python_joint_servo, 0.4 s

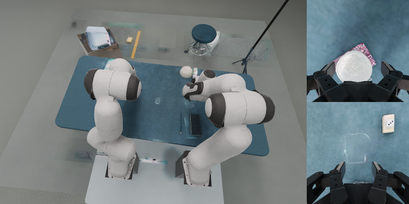R joints 30 1 -27 -153 7 156 -54, 426 -225 95, 4 4 -100, 11 -99 -4, 50. L joints -20 16 16 -145 -11 161 114, 458 239 31, 0 2 -100, -46 89 1, 85. Camera -185 33 1168, 46 3 -89, 8 -100 1
right.servo_j([0.519, 0.014, -0.468, -2.678, 0.119, 2.728, -0.947])
right.gripper.move(0.050)
left.servo_j([-0.341, 0.287, 0.274, -2.527, -0.183, 2.803, 1.982])
left.gripper.move(0.085)

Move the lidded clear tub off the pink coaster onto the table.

right.servo_j([0.380, 0.313, -0.433, -2.331, 0.250, 2.602, -1.230])
left.servo_j([-0.306, 0.331, 0.235, -2.489, -0.234, 2.802, 2.008])
left.gripper.move(0.043)
